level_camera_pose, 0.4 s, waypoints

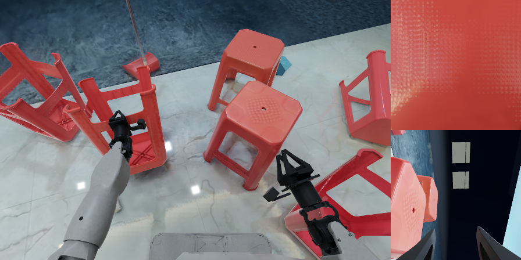R 257 536 216, -32 0 95, 0 -100 0, 44. L -342 727 489, -28 21 94, 7 98 -20, 41. Base. Camera 1169, 0 87 50, 100 0 0
R564634304468500595500400500044 L414682372472521594507598480041 B500500500

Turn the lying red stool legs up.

R564634304468500595501400500045 L417690359470517594504599483062
